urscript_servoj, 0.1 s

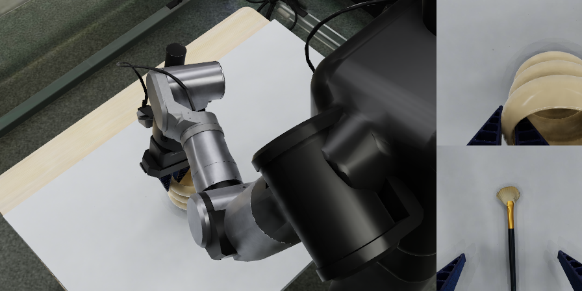R joints -3 -49 37 -100 -55 48 -144, 213 -202 35, 10 43 -90, 98 -21 1, 103. L joints -31 4 -17 -76 0 98 77, 351 162 83, 4 18 -98, -19 -96 -19, 14. Camera -159 511 1203, 39 -36 -85, -69 -73 0
servoj([-0.0442, -0.8593, 0.6431, -1.7436, -0.9613, 0.8335, -2.5116]) # right
rq_move(1) # right
servoj([-0.5399, 0.0767, -0.2881, -1.3245, -0.0063, 1.7117, 1.3356]) # left
rq_move(219) # left

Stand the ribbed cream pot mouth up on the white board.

servoj([-0.0483, -0.8588, 0.6479, -1.7398, -0.9649, 0.8340, -2.5133]) # right
rq_move(10) # right
servoj([-0.5433, 0.0753, -0.2884, -1.3229, -0.0066, 1.7109, 1.3359]) # left
rq_move(255) # left
